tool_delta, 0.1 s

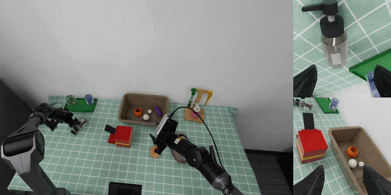R 46 607 333, -56 48 68, 53 -43 73, 50. L -413 787 499, 23 90 38, -75 -8 65, 70. Camera 872, 1 76 65, 100 -1 0

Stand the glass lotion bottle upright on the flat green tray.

R503496499502500500501 L503488502507499492499
